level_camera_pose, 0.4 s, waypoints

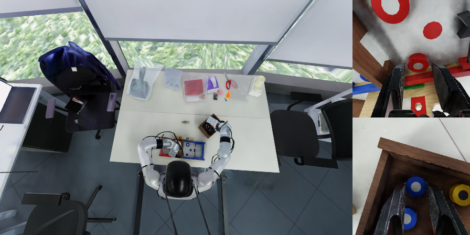R 249 1059 299, -48 83 29, 54 1 84, 25. L 27 1101 171, 12 97 23, -90 1 44, 34. Camera 1122, 1 95 32, 100 -1 0
R562765325452583529554501584025 L507775293512597523410501544034

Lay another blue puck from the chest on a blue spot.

R562754324452583528551501586000 L507767289512597522407504536038
